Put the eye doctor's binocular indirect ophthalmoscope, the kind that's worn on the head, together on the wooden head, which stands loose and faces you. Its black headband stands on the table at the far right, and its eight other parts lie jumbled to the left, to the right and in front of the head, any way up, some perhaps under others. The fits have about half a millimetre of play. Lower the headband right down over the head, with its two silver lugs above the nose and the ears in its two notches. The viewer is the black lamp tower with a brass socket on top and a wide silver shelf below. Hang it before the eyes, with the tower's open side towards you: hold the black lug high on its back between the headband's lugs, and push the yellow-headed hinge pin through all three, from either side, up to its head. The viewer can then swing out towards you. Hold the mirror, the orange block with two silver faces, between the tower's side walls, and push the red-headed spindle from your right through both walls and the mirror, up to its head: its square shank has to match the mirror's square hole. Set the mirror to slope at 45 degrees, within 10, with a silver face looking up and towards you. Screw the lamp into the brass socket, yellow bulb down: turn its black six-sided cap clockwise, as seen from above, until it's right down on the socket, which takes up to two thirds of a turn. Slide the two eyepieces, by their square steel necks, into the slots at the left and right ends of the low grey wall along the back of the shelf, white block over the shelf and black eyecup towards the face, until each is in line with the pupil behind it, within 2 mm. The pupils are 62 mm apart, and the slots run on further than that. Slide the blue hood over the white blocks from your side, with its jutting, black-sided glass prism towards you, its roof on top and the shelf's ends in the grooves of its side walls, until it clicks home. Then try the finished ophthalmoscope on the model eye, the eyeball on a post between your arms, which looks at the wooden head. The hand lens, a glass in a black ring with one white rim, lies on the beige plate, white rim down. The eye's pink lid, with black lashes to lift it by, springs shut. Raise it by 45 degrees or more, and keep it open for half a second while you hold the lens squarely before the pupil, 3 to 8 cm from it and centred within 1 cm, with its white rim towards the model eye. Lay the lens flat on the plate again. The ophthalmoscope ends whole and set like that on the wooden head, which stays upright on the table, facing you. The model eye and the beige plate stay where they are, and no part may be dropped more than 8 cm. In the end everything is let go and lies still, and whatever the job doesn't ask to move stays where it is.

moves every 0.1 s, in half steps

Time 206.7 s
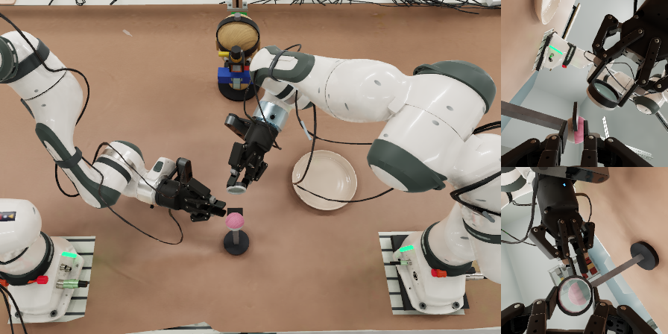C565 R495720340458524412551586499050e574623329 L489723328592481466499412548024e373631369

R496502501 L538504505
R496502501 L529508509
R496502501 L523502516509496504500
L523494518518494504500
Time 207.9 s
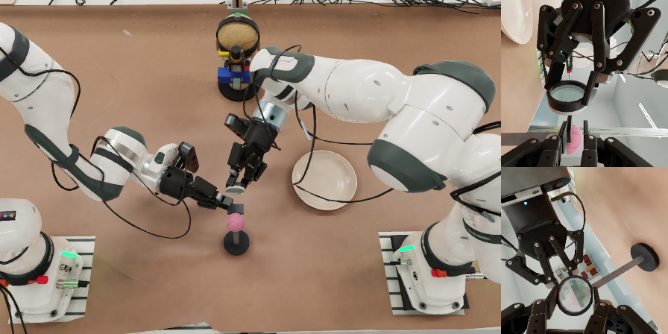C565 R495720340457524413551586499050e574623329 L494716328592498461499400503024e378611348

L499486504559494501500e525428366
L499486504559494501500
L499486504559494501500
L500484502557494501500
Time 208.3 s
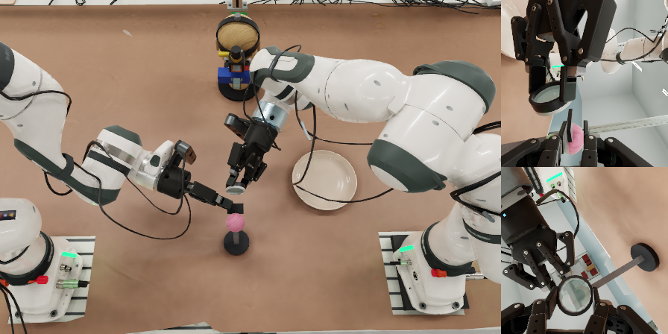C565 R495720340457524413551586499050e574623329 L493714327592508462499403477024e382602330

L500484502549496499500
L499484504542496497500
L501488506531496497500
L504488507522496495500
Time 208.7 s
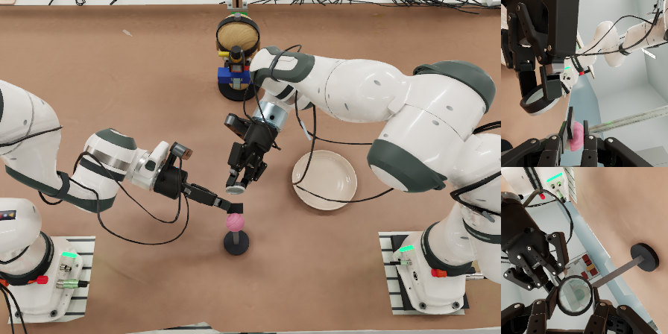C565 R495720340457524413551586499050e574623329 L492713326592516464501408461024e386598311

L509488506513496495500
L513488505508496494500
L517486506506496493500
L518486504504496493500
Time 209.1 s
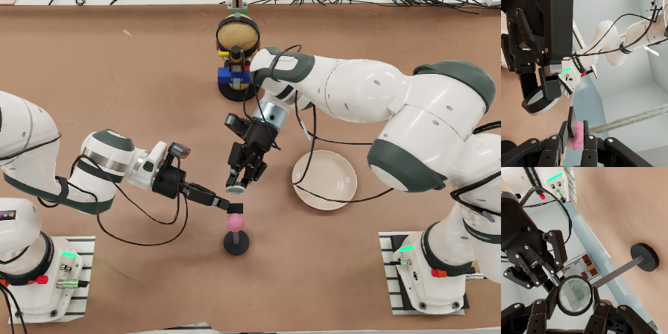C565 R495720340457524413551586499050e574623329 L492713327592518466501410456024e387598306

L516488504504498493500
L512492501
L510494500
L508496502
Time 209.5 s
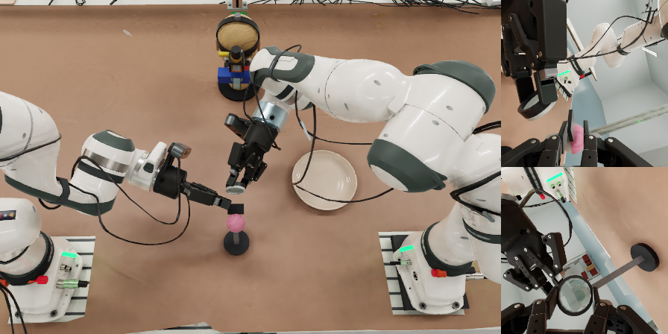C565 R495720340457524413551586499050e574623329 L493712327593517467500411454024e387598306

L508496502
L506496501
L504498501
hold
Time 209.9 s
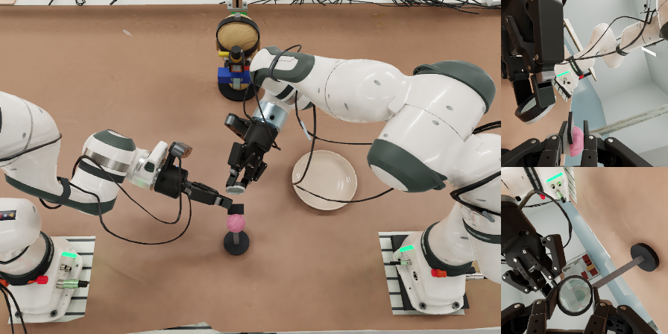C565 R495720340457524413551586499050e574623329 L493712327593516467499411454024e387598306

hold
hold
hold
hold
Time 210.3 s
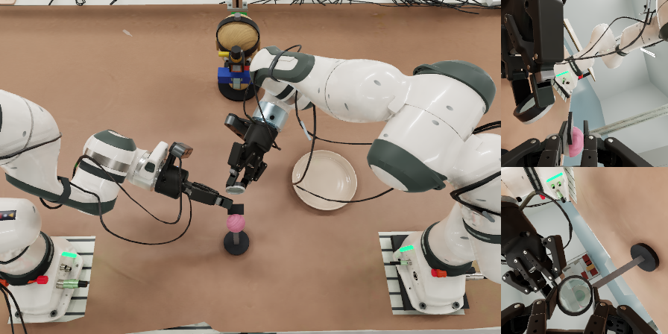C565 R495720340457524413551586499050e574623329 L493711327593515467499411455024e387598307

hold
hold
L499502504
L499502504
hold
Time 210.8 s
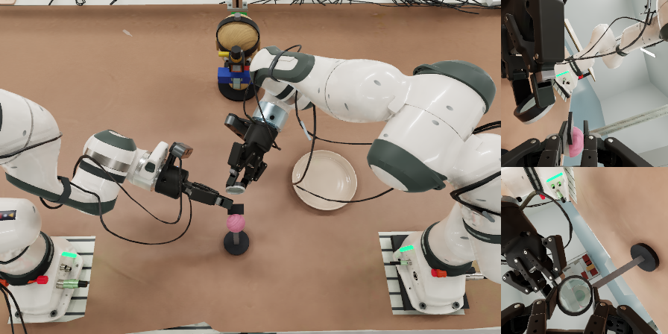C565 R495720340457524413551586499050e574623329 L494712327593516467499411455024e387598307

hold
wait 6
R511500513 L498504500492500500500
R525502524500498502490 L500506502484500500500
R546506541502498500490 L499512504469502501500
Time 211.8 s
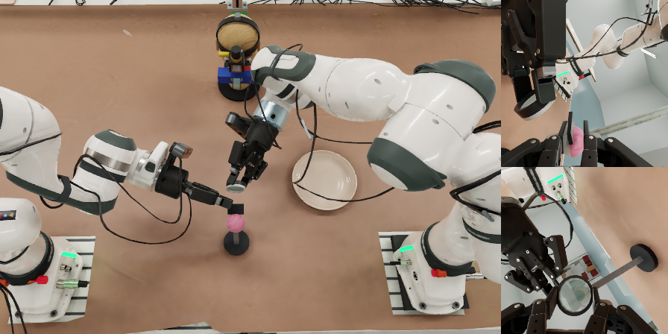C565 R495720342456524413550587498050e574622330 L493712327593516467500410457024e386598311

R565512554505498497490 L500514508455502500500
R587528549521500480490 L503512513445500498500
R600542540533502465490 L505512515439498496500
R605550524548508452490 L507512514439498496500
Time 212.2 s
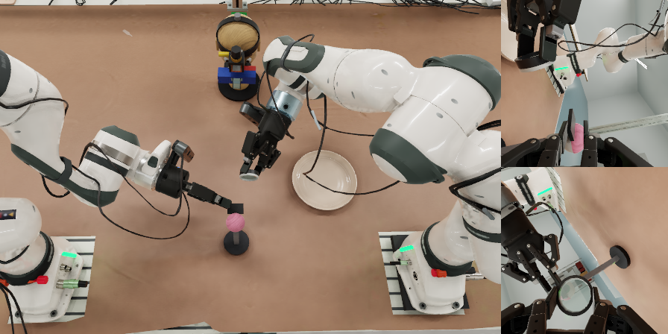C565 R505725352456536418557582505050e577620330 L492715328593509463500403477024e381602331

R604546510554514443490e605398428 L508512510439498498500
R605538500559520442490e638388427 L509512506441500499500
R606532496558524444490 L508512502441500499500
R609530499557528450490 L507512497443502499500
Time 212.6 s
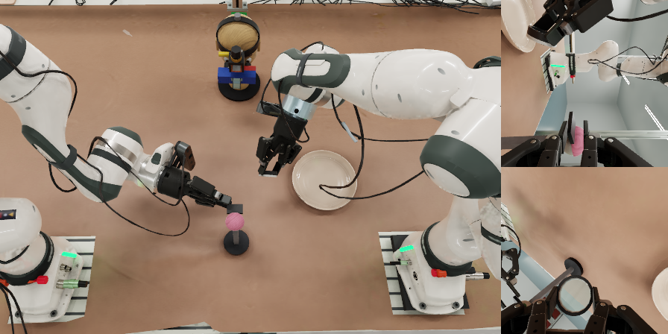C565 R519735357465573441581555520050e591608321 L492718330593498464500400504024e377613351

R611532499556530453490 L508512494443504499500
R608534503557532460490 L509510490445504498500
R600534501557534466490 L511508488449504498500
R589530498557534476490 L509506488453504497500e504560552
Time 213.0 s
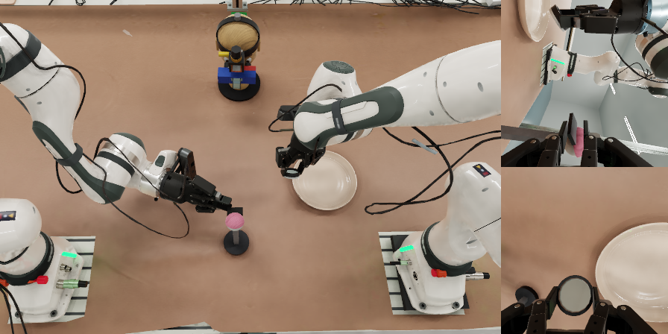C565 R536743361482595475596523519050e614599323 L492723331594490467500404529024e375623363

R583530503558534481490 L508504485458504496500
R585534514564536482490 L508502485464504496500
R593540526570538479490 L506500485468506497500
R598548531575540478490e483496476 L505494487474506496500
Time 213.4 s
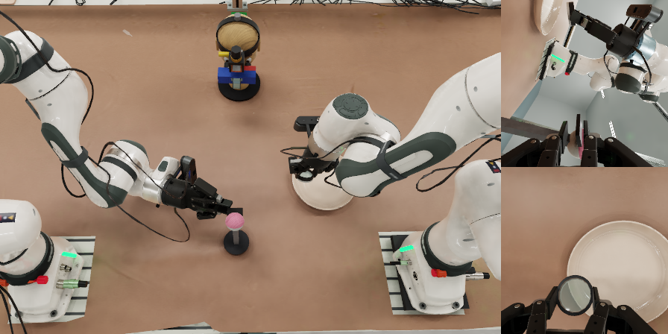C565 R546746362490599504599510508050e625598324 L493726330594485469500410543024e375631369

R605554533579542477490e461500481 L505490489478506497500
R603558532578542481490e448502486 L504486491484504496500
R605562535578540481490e432506490 L502482490490506498500
R596570537572534484490e412512498 L487482495495506497500
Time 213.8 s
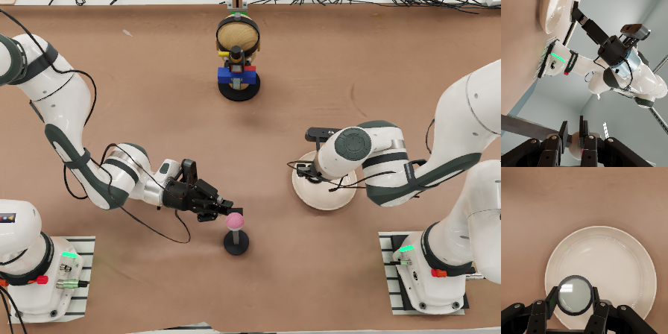C565 R555750363499597526600502496050e623598322 L493727329594483470499412548024e375635371

R581576539563528486490e396518507 L471484501497506497500
R559576538549520491490e388522515 L448488511499506498500
R537576533534512496490e384528522 L432490519
R518564529520506494490 L430490521
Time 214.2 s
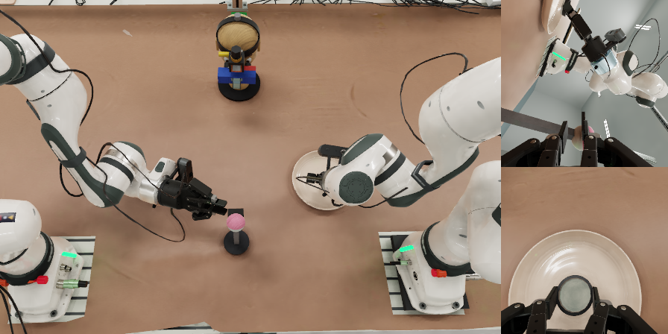C565 R564758364506590544599501485050e614599322 L488729331593482468499412547024e373635372

R503548530512500494490 L432484519498502500500
R493532529509496496490 L447476506
R492524527509496498490 L458472496
R493518521507496497490 L472468489
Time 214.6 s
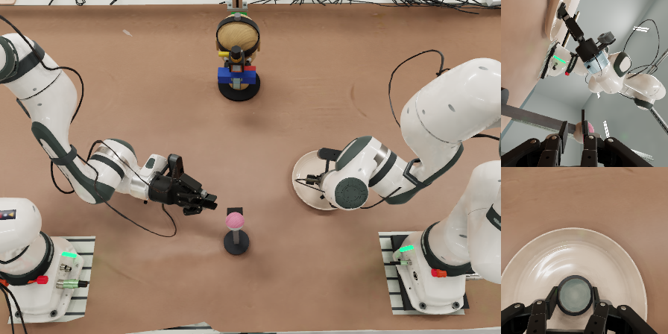C565 R564762365508589546599500484050e607601324 L482731335593482470498411546024e369636372

R494514517505496497490 L478468487
R494510517505496497490 L483468486
R494510515505496497490 L483468486
R496510516505496497514 L483468486
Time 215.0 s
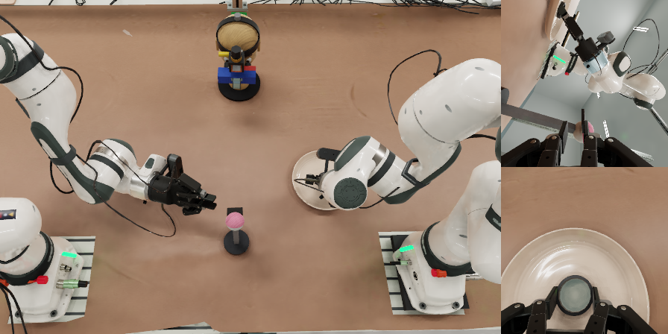C565 R564763365508588546599500484050e606601324 L482731335593482470498412547024e368636372

R496510516505496497511 L483468486
R499510514505496497511 L484472490
R499508512 L487480495
R502504509 L493486503
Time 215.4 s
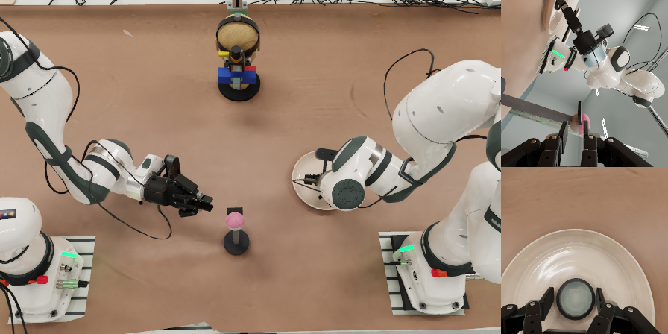C565 R564764367508588547599499485061e604602324 L480727333593481468499412548024e368632370

R501500506 L497492503
R501498502 L501498504
R501496502 L503502503
R502496500 L506502501
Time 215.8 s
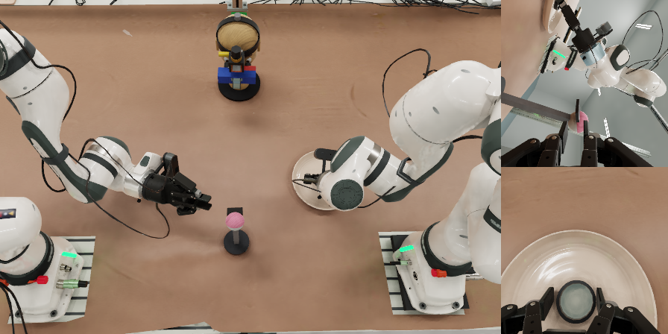C565 R564765367508587548599499486061e603603324 L479726333593482467500412547024e368629368

R502496499 L506504501
R502496499 L506504501
R500482492 L504504501
R500470484 L504504501
R498452473 L504504501
R498436463 L504504501
R503434460 L503504503
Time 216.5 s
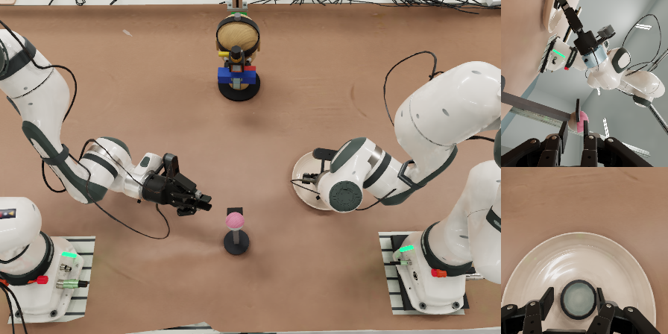C565 R562761366508587549599499486061e606601323 L479726333593482467500412548024e368630368

R507438461 L505502505
R512450466 L503502505
R515462471 L503502505
R516474477
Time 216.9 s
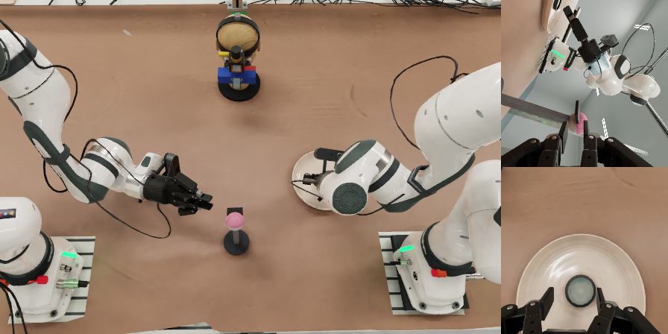C565 R561755364507586550599500486061e615599321 L480726333593481468499412548024e368631369

R513482480
R512488482
R510490484
R510490484 L499502498
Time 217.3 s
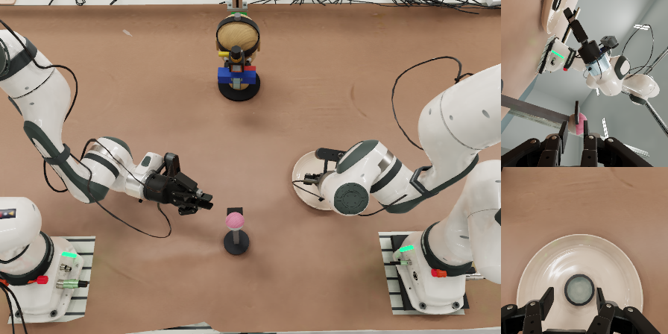C565 R562754363507587550599500486061e616598320 L480726334593481468499412548024e368631369

R510490484 L499502498
R509490486 L499502498
R508490492 L499502498
R505492497
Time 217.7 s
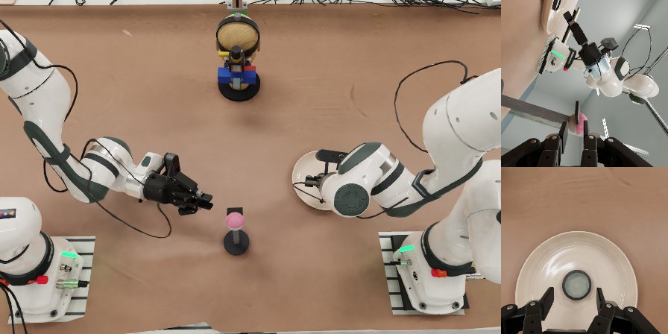C565 R562753361508587549599499486061e618598319 L480726334593481468499412548024e368631369

R504496501
hold
R501504504
R501504504
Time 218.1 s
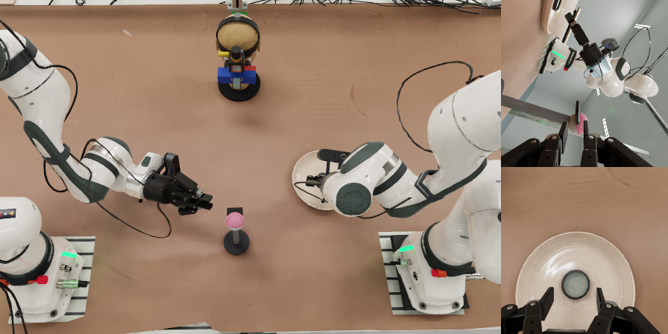C565 R563753361508587548599499486061e620597319 L480727333593481468499412548024e368631369

R500504502
R498504501
R496504499
R496504499
R496504499
R498504501
R498504501
R498504501
R498504501
R498504500
R498504500
R498504500
R496504499
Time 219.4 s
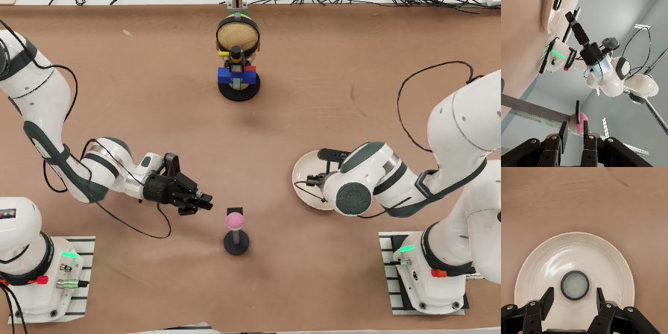C565 R563753361508587548599499486061e620597319 L480727333593481468499412548024e368631369

R496504501
R496502501
hold
hold
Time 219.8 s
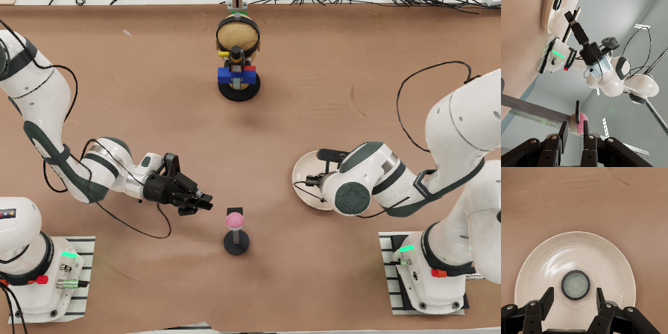C565 R563753361508587548599499486061e619598319 L480727333593481468499412548024e368631369

done
